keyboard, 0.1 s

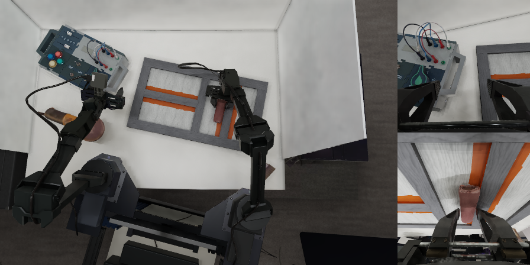R 96 1165 299, -8 94 -34, 98 1 -22, 38. L -333 1003 330, 10 70 70, 97 8 -22, 67. Camera 1202, 0 99 16, 100 0 0

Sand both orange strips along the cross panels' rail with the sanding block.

R> a2 s8 x38
